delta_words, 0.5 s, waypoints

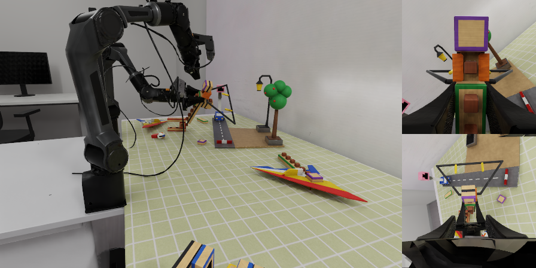R -16 11 860, 27 71 65, 5 67 -74, 48. L 0 115 953, 99 5 15, 8 63 -77, 31. Camera 319, 0 28 96, 100 -1 0

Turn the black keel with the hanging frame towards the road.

R left 41 up 24 near 32 tipaway 8 ccw 8 tipleft 12 close 1 L left 47 up 60 near 43 tipaway 11 cw 20 tipright 13 close 31
